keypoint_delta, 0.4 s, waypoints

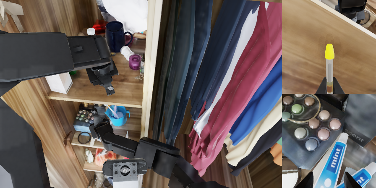R -203 908 573, -35 70 62, 87 0 49, 36. L -124 556 541, -1 98 20, -92 7 -39, 7. Camera 983, 2 75 66, 100 -3 0

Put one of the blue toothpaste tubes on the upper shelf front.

R501501500498499500507499503 L432485384526479570519473560
